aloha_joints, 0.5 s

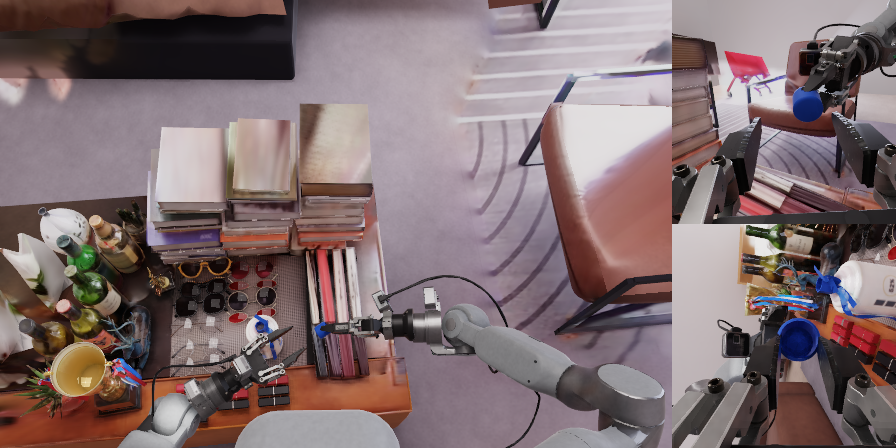R joints -15 36 -63 86 112 -29 -41, 364 -2 247, 0 98 -21, 15 -21 -97, 28. L joints 82 -51 -7 -93 -33 -34 38, 342 65 245, 54 -84 4, -84 -54 4, 51. Camera 40 -12 1480, 42 -1 -91, 0 -100 1
[1.429, -0.890, -0.124, -1.616, -0.581, -0.586, 0.667, 0.50, -0.264, 0.630, -1.092, 1.508, 1.960, -0.498, -0.711, 0.28]

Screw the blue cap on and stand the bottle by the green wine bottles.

[1.382, -0.981, -0.161, -1.532, -0.597, -0.643, 0.810, 0.50, -0.218, 0.663, -1.163, 1.456, 2.041, -0.515, -0.788, 0.00]
